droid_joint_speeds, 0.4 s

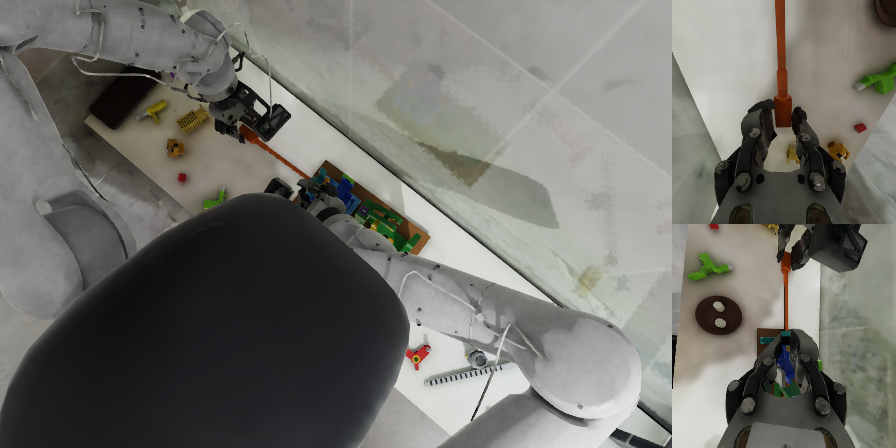R joints -158 81 143 -118 -15 22 16, 289 150 126, 23 72 -65, 92 5 38, 10. L joints 135 34 -100 -104 39 -38 -6, 315 345 44, -6 -27 -96, -100 -5 7, 22. Camera 156 -38 994, 14 12 -98, 65 -76 0

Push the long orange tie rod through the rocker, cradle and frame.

[0.00, 0.00, 0.00, 0.00, 0.00, 0.00, 0.00, 1.00, 0.02, 0.04, -0.04, -0.09, -0.08, 0.11, -0.08, 1.00]
